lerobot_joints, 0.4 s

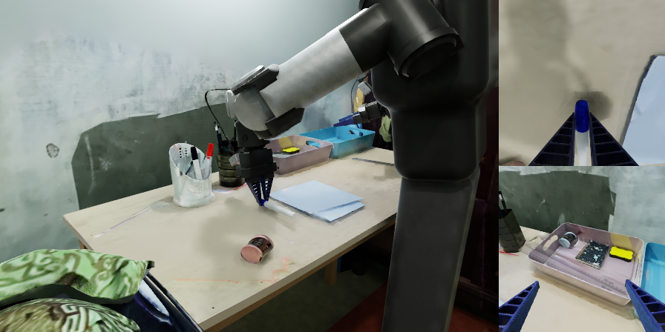R joints 43 -54 -7 -133 -23 3 -65, 331 -327 173, 92 23 -32, 24 -97 -3, 103. L joints -60 30 -52 -76 63 97 55, 345 120 25, -17 5 -98, -29 -96 0, 17. Camera -187 873 435, 58 -75 -32, -80 -60 -1
{"right_j1.pos": 42.8, "right_j2.pos": -54.4, "right_j3.pos": -7.1, "right_j4.pos": -132.8, "right_j5.pos": -23.1, "right_j6.pos": 3.2, "right_j7.pos": -64.7, "right_grip.pos": 100, "left_j1.pos": -59.6, "left_j2.pos": 30.5, "left_j3.pos": -52.4, "left_j4.pos": -76.2, "left_j5.pos": 63.4, "left_j6.pos": 97.5, "left_j7.pos": 55.0, "left_grip.pos": 17}

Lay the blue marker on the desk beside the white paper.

{"right_j1.pos": 42.8, "right_j2.pos": -54.4, "right_j3.pos": -7.1, "right_j4.pos": -132.8, "right_j5.pos": -23.1, "right_j6.pos": 3.2, "right_j7.pos": -64.7, "right_grip.pos": 100, "left_j1.pos": -59.5, "left_j2.pos": 30.2, "left_j3.pos": -53.5, "left_j4.pos": -75.0, "left_j5.pos": 63.3, "left_j6.pos": 96.1, "left_j7.pos": 55.2, "left_grip.pos": 0}
